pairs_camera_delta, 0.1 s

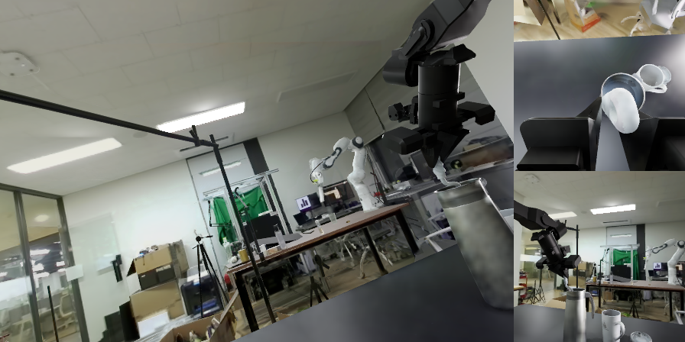R 354 -20 501, 29 84 46, 93 -35 7, 11. Camera 292, -34 -92 20

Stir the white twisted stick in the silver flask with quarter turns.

position x=-2 y=-2 z=-5 rotation rx=-3.6 ry=-9.6 rz=-0.2 grip=-11
